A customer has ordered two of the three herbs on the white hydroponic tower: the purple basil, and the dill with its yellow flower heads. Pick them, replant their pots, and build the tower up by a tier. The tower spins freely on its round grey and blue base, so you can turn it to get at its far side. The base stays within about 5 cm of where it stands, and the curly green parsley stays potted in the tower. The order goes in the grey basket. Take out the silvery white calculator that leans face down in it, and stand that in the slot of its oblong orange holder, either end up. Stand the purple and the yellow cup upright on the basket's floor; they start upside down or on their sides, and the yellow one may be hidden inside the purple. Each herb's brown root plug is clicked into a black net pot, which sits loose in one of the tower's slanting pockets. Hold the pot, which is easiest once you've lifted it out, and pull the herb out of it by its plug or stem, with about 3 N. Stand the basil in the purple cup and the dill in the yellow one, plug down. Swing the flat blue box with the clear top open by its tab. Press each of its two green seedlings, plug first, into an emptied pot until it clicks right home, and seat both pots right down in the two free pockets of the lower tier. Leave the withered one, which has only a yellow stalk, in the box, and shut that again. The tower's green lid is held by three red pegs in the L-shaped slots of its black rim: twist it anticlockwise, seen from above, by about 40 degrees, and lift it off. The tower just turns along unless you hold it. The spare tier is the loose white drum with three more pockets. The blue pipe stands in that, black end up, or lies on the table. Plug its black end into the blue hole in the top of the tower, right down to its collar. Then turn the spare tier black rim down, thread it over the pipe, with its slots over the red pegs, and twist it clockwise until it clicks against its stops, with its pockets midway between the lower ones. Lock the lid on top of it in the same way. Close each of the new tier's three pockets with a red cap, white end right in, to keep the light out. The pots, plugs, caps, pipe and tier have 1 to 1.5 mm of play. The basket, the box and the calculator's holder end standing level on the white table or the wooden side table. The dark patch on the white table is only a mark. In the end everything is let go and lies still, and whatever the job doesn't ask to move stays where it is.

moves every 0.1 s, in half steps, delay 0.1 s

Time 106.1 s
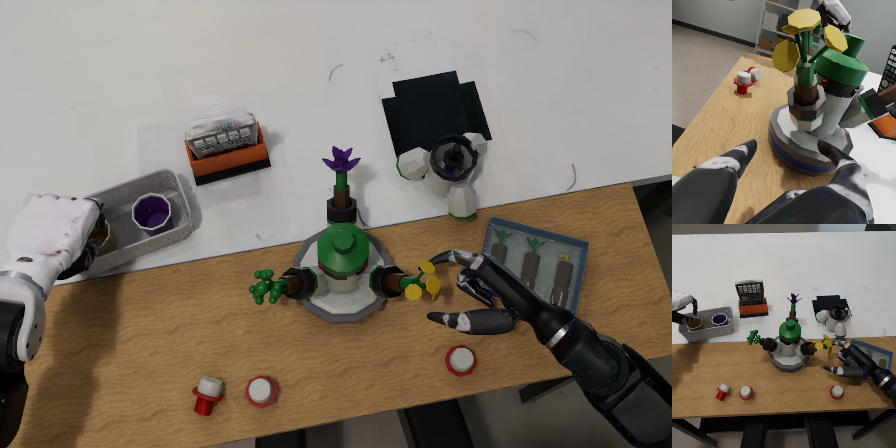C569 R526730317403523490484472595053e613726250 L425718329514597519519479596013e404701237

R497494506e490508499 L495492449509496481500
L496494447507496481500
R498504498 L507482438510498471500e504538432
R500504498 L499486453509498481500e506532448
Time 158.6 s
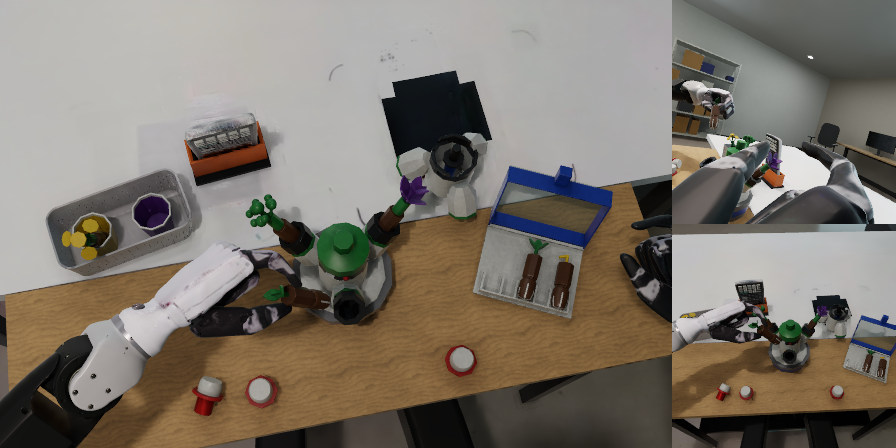C569 R577689319410467530539472588029e611734228 L487694304586550487537457582020e400691240

L519522483522498531490
L520522485523498534490
L525520483523500534490
L527518482523500534490
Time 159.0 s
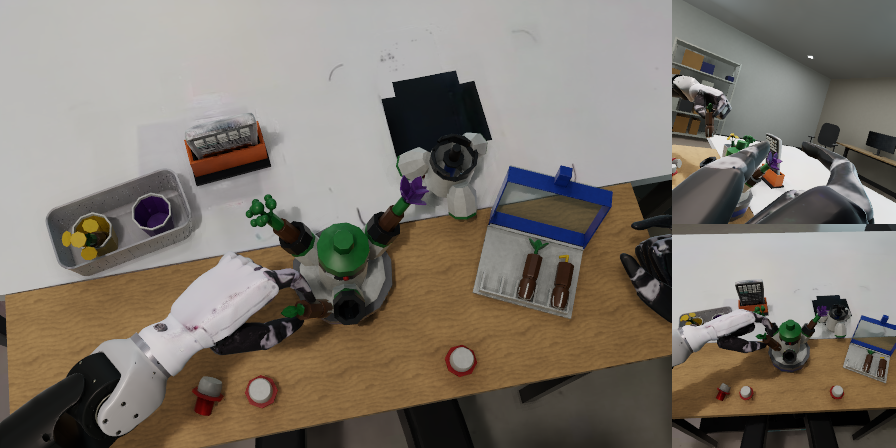C569 R577689319410467530539472588029e611734228 L491699302570572501547453575020e400688243

L531518484524500532490
L537518483524502532490
L539520482524502532490
L539522483520498529490
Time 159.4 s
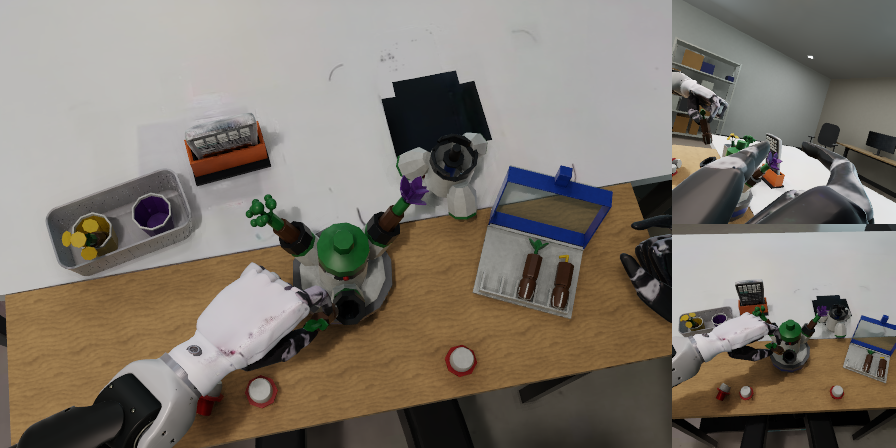C569 R577689319410467530539472588029e611734228 L496703300548586516562454564020e408697246

L536524487512490514490e619676491
L537526483505494505490e583602496
L529514484
L515508494502502502490
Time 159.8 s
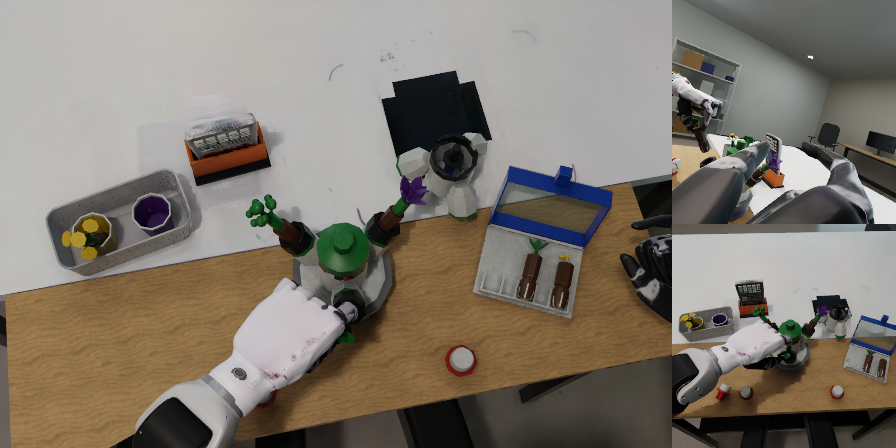C569 R577689319410467530539472588029e611734228 L501706299543588522562454564020e421715247

L508514499503500507490e531530496
L510516501503500508490e541538494
L514516500502500502490
L512514502502500502490
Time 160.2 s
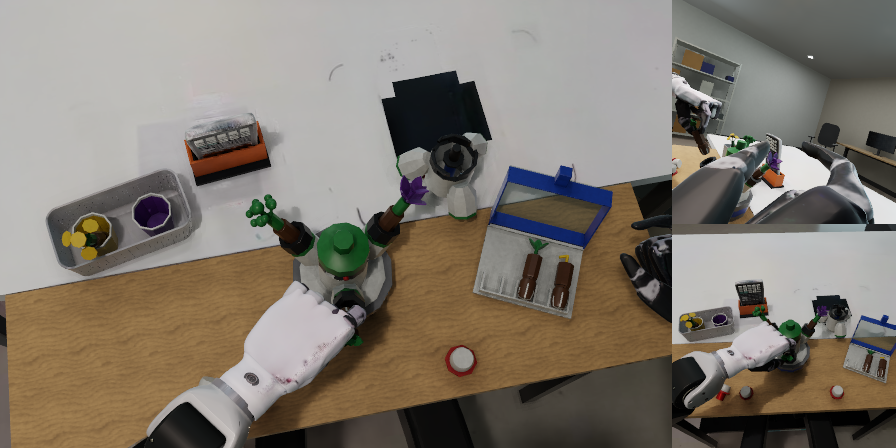C569 R577689319410467530539472588029e611734228 L502708299538589526564455562020e426719246

L510516501501500504490
L508512499e529524494
L505508497e527524494
L502502498
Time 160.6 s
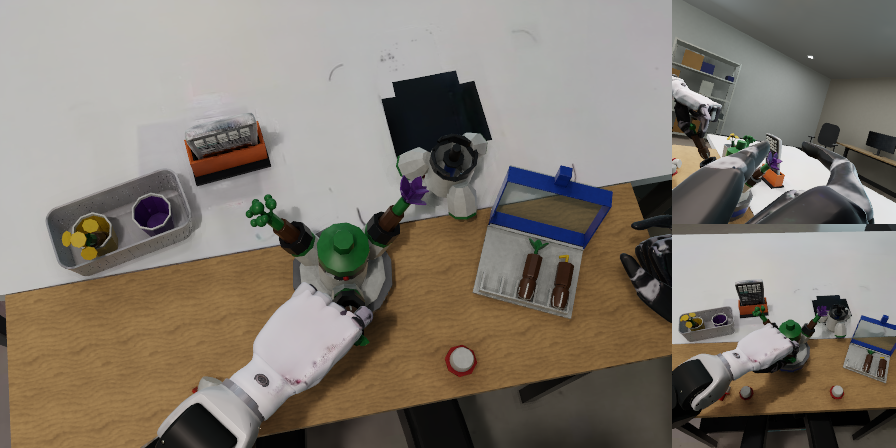C569 R577689319410467530539472588029e611734228 L503709299536589526565455561020e429722246

hold
hold
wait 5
L499510504
L501518510
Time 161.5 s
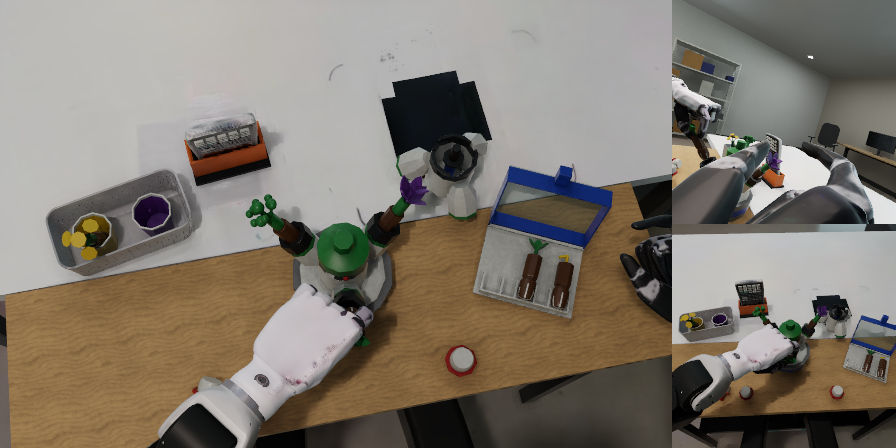C569 R577689319410467530539472588029e611734228 L503710300536589526565456562020e431724244

L500524514e525526483
L498524516e529528482
L500526516
L498526516
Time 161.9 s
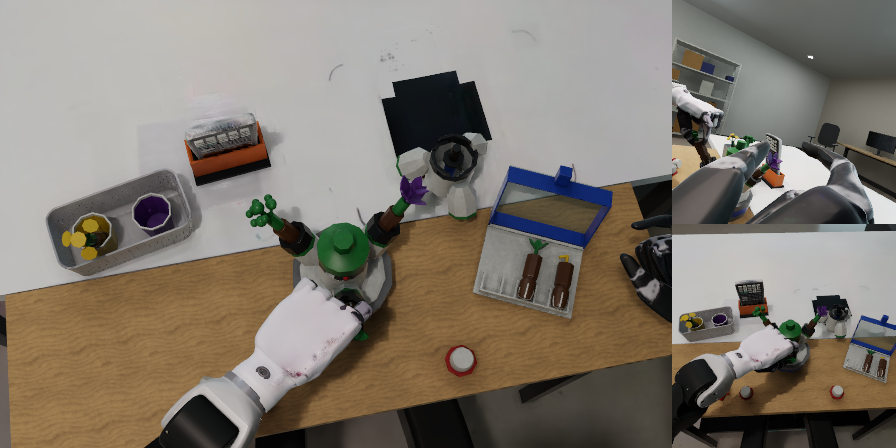C569 R577689319410467530539472588029e611734228 L503715303536589526565455562020e433727242

L498524514
L498524512
L499518508e509510493
L499514508e509508493
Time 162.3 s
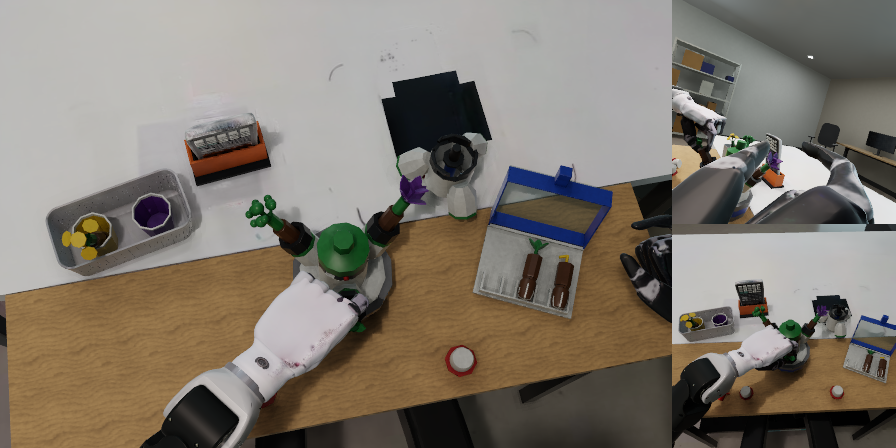C569 R577689319410467530539472588029e611734228 L502718305536589526565456562020e434728241

L501514506
L499514506
L499514506
L499514506
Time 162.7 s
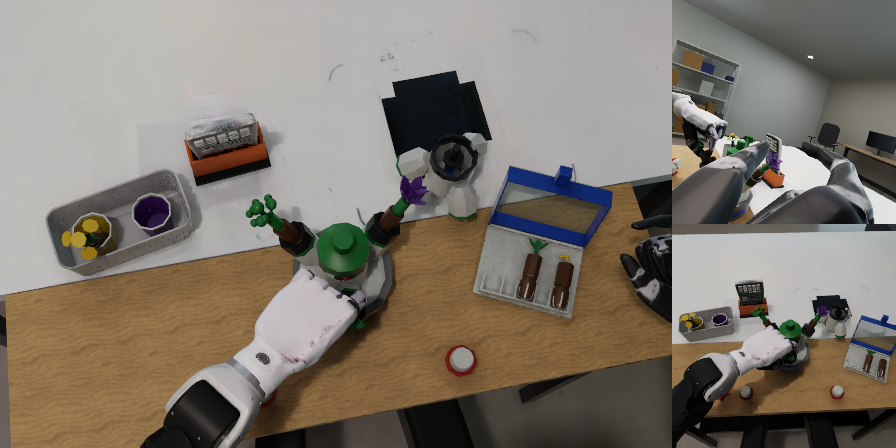C569 R577689319410467530539472588029e611734228 L502720306537589526565455562020e435729240

L499514508
L497512508
L495512507
L493512505
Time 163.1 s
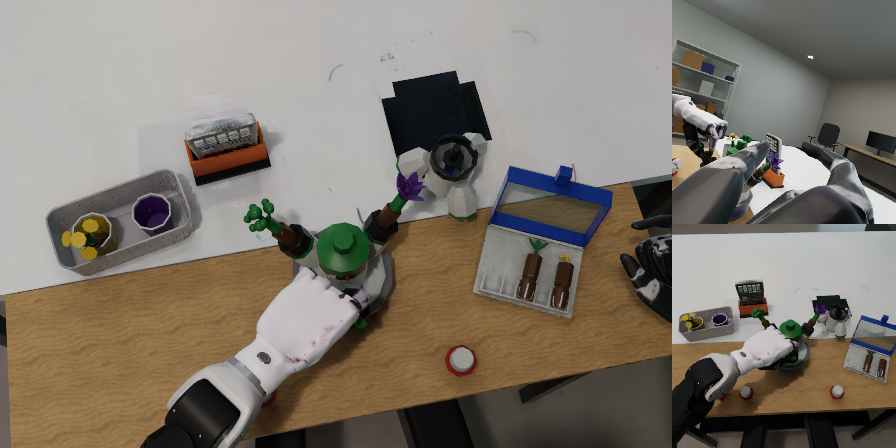C569 R577689319410467530539472588029e611734228 L503719307538588527565454560020e435729240

L493512505
L493512505
L493512505
L493512505
L495510505
L495510505
L495512505
L493512505
L493510505
L493510505
R490474484513504492519 L495506503
R478450470527506484519 L498502502500500500490
R479458475522504489511
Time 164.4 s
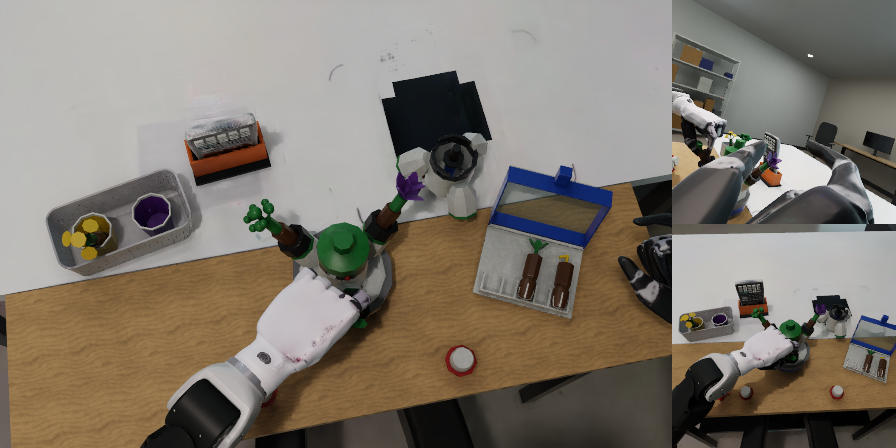C569 R575685317409470530540464584044e611734228 L503719307538588527565454560020e435729240

R481460477522504489500 L498504502500500502517
R477454474529506482500 L498504502498498502517
R470444467535506479500 L486482496500498500514
R470448469535506481500 L480454485
